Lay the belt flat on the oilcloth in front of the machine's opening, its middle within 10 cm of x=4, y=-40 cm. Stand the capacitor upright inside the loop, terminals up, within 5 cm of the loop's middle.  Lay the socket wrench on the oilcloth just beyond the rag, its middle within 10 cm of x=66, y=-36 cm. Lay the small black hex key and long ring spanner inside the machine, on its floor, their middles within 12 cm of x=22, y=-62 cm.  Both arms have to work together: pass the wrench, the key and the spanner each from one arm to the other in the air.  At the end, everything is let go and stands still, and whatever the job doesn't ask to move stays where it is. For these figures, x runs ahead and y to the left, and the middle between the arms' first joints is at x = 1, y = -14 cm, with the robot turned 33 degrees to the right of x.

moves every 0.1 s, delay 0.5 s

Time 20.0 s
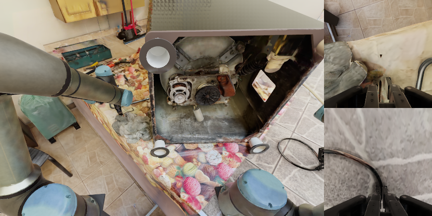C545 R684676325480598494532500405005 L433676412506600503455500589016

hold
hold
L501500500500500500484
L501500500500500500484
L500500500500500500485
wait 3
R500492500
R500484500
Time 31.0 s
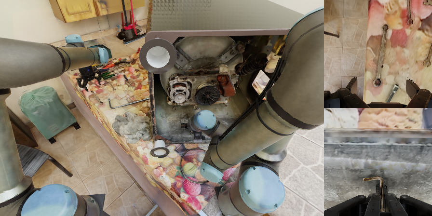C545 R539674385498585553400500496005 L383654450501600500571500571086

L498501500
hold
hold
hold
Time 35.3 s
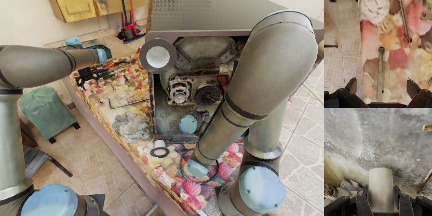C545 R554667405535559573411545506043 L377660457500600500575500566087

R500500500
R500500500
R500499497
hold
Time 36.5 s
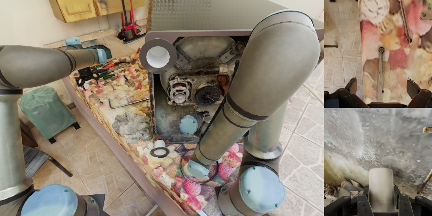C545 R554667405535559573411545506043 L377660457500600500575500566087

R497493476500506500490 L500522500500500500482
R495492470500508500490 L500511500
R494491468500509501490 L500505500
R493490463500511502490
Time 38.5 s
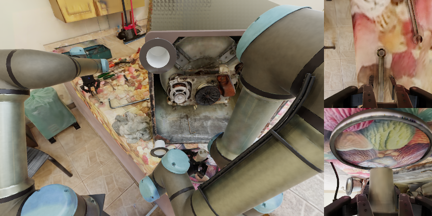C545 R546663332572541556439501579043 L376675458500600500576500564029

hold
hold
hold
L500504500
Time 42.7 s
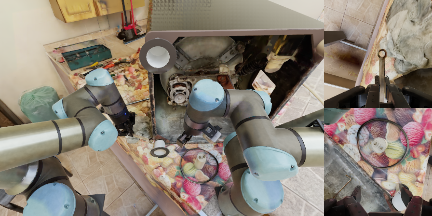C545 R526633338494598520441513420073 L469644346521598501535491593010

R502485488496466506500 L562492478495473497490
R501489491497475504500 L547495487498483498490
R502492493498481503500 L536496492499491499490
R501496497499490501500 L517498497
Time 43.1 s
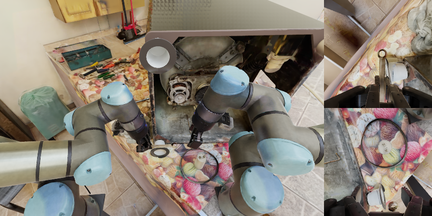C545 R527627334480598506491504401067 L492641331525597505495496600010

R500498499499496501500 L508498499
hold
hold
hold
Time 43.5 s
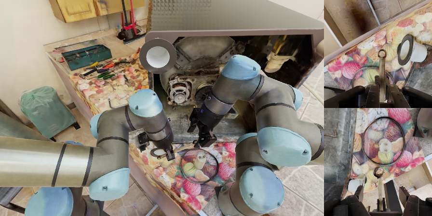C545 R528623330474596493526500404065 L511639325526596508470500596010

hold
R496512500500500500483
R493524499500500500483
R491532497500500499465
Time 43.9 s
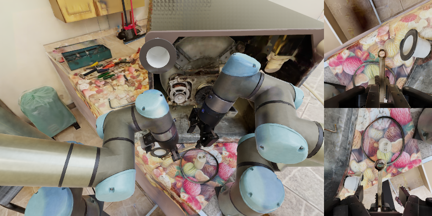C545 R528622329474596491530500405065 L513638325526596508470500595010

R492529497500499500480
R494522498500499500481
R496517499
R498508499500500499470
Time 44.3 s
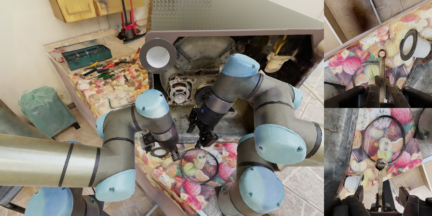C545 R527626329474596491530500405050 L513638325526596508470500595010

R500504499500500499471
R500501499500500500472
R500500500500500500488
R500500500500500500490
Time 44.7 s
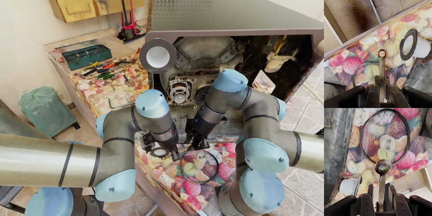C545 R525634329474596491530500405030 L513638325526596508470500595010

R500500500500500500490
R500500500500500500490
hold
L500500499500500500532
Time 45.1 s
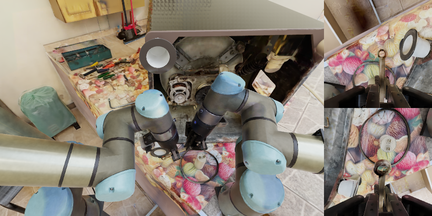C545 R524636329474596491530500405011 L513638325526596508470500595010

L500500499500500500532
L497489498500500500540
L493478498500500500528
R513503506500502501490 L490465497500500500523
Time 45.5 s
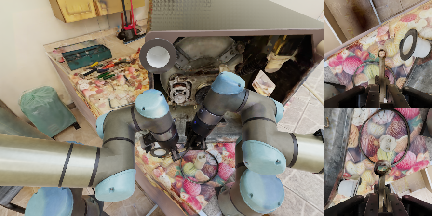C545 R524636329474596491530499405011 L513638325526596508470500595010

R527506511 L489462497500500500510
R538517528500514503490 L491467497500500500515
R538525541499523505490 L493475498500500500508
R538532554500534507490 L497488499500500500507
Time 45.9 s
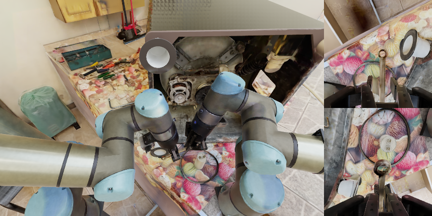C545 R524636329474596491530499405011 L513636325526596508470500595041

R538533556500536508490 L499495500
R540534556502537508490
R542533556502537508490
R544531554503535507490
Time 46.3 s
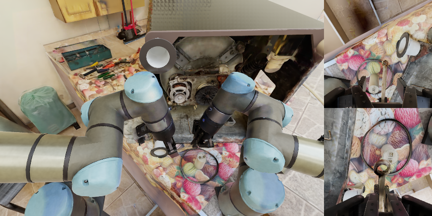C545 R535640338470595496516501401011 L509623323526596508470500595065

R544530553502535508490
R542530548503531507490
R539530545504529507490
R526530531503520504490
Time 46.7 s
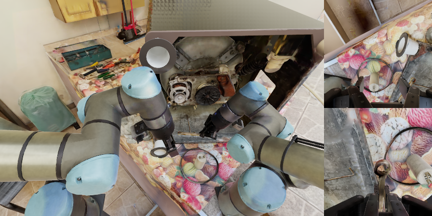C545 R549652359462591514470502405011 L509621323527596508470500595065

R516530520502513503490
R505524508500504501490
R502518504
R499511501
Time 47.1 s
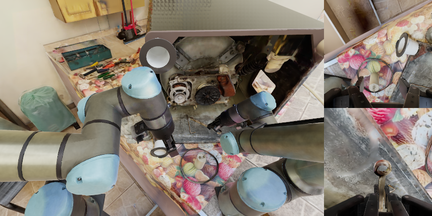C545 R564663378463587534434501425011 L509621323527596508470500595065

R499510501
R499506500
R500503499
hold
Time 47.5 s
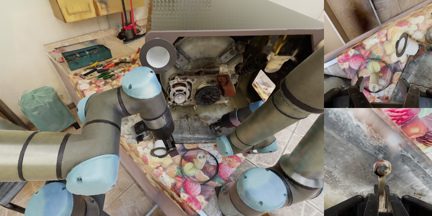C545 R568672383465585539426500432011 L509621323526596508470500595065

hold
hold
R500500499500501500521
R500500500500501500521
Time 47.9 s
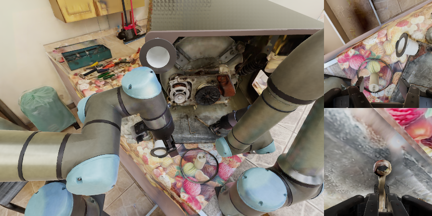C545 R568674384465585539426500432011 L509622323526596508470500595065

R500500500500500500521
R500500500500500500511
R501489498
R502477496
R500465483500500499505
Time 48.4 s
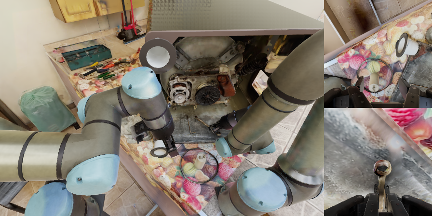C545 R568674384465585539426500433020 L509622323526596508470500595065

R497463472499500499505
R494463464499500499526
R494466464500500500521
R495471468501500500540
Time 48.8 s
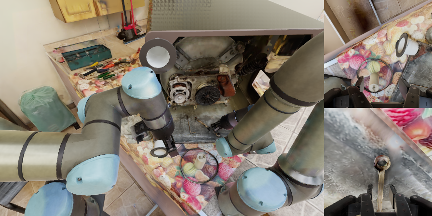C545 R568671383465585539426500433032 L509622323526596508470500595065

R496475472501500501528
R497483480500500501531
R497488484500499501520
R499495492500499500510
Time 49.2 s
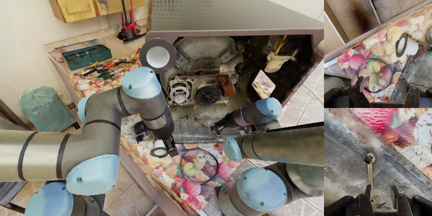C545 R567657372466586538426500433049 L509622323526596508470500595065

R499497497
hold
hold
hold
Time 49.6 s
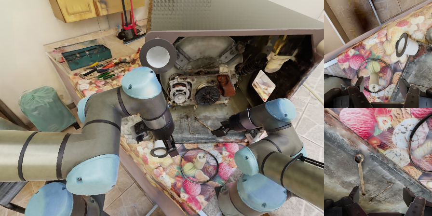C545 R566650363465585539426500433087 L509622323526596508470500595065

hold
hold
hold
hold
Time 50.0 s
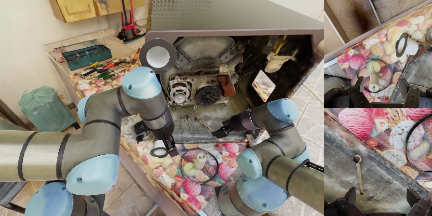C545 R566649362465585539426500433088 L509622323526596508470500595065

hold
hold
hold
hold
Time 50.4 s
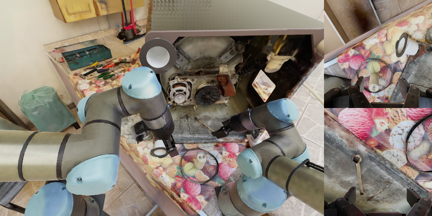C545 R566649362465585539426500432088 L509622323526596508470500595065

hold
hold
hold
hold
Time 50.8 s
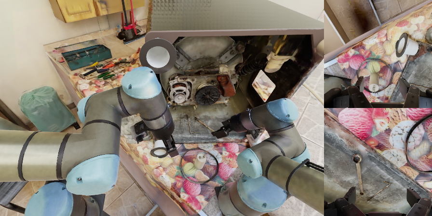C545 R566649362465585539426500432088 L509622323526596508470500595065

done
